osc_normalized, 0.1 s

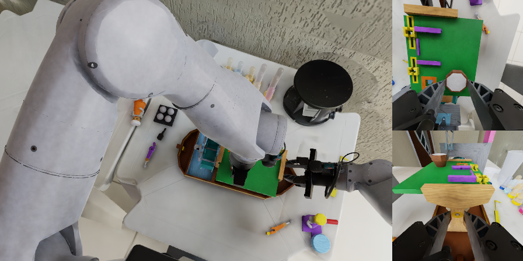R 381 -156 106, -5 87 -50, 100 5 0, 24. L 323 -22 177, 0 1 -100, -99 -12 -1, 40. Camera 100 12 897, 37 13 -92, 34 -94 0

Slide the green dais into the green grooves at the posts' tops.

[0.000, 0.000, 0.000, 0.000, 0.000, 0.000, 1.00, 0.003, 0.000, -0.001, -0.003, 0.006, -0.028, 1.00]
